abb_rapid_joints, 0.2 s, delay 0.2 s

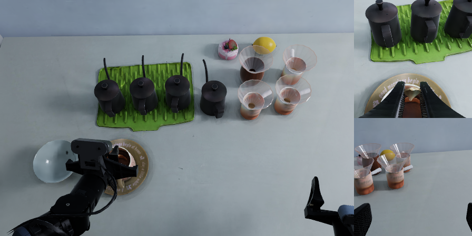R joints -6 2 -1 1 18 -1, 180 -318 170, 97 -9 -23, -10 -100 0, 100. L joints -45 59 -20 72 32 -96, 255 213 151, 80 -4 -60, -6 -100 -1, 16. Camera -1 6 862, 44 6 -90, 5 -100 -4
T_ROB_R: MoveAbsJ [-5.6,1.9,-0.5,0.6,18.1,-0.6], vmax, fine, tool0;
T_ROB_R: g_MoveTo 99.8;
T_ROB_L: MoveAbsJ [-45.2,59.3,-20.2,71.5,31.5,-95.5], vmax, fine, tool0;
T_ROB_L: g_MoveTo 16.5;

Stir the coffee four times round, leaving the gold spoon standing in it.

T_ROB_L: MoveAbsJ [-42.2,59.3,-20.7,70.3,32.1,-95.2], vmax, fine, tool0;
T_ROB_L: g_MoveTo 0.0;
